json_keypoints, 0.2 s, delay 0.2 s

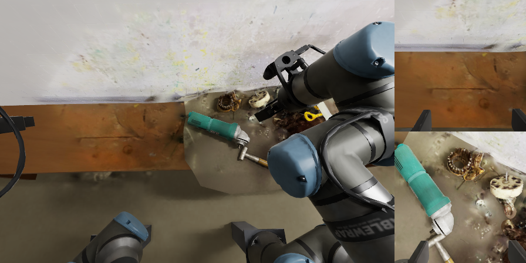R 468 -271 290, 26 3 -97, 52 -85 11, 87. L 380 365 418, 49 0 -87, 1 -100 1, 88. Camera 223 -32 759, 35 -2 -94, -3 -100 1
{"right": {"points": [437.4, -274.4, 405.8, 440.1, -225.9, 283.7, 496.0, -316.4, 296.0]}, "left": {"points": [320.9, 365.9, 522.6, 380.6, 311.6, 418.8, 379.2, 419.2, 417.5]}}

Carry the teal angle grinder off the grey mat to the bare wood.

{"right": {"points": [491.4, -190.6, 272.5, 450.8, -163.8, 150.4, 544.8, -214.7, 154.9]}}
